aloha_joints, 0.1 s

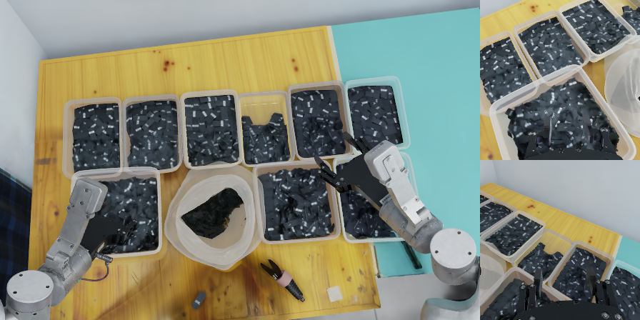R joints -7 10 19 -111 -11 28 52, 482 -247 184, 82 42 -39, 50 -86 12, 58. L joints 3 8 1 -112 25 55 -49, 451 150 106, 61 -37 -70, -51 -86 0, 42. Camera 241 -43 1020, 29 -4 -96, -15 -99 0
[0.053, 0.132, 0.019, -1.959, 0.438, 0.960, -0.851, 0.60, -0.121, 0.173, 0.330, -1.933, -0.186, 0.483, 0.912, 0.82]

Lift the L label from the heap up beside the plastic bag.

[0.056, 0.129, 0.021, -1.956, 0.440, 0.949, -0.845, 0.60, -0.121, 0.173, 0.330, -1.933, -0.186, 0.483, 0.912, 0.80]
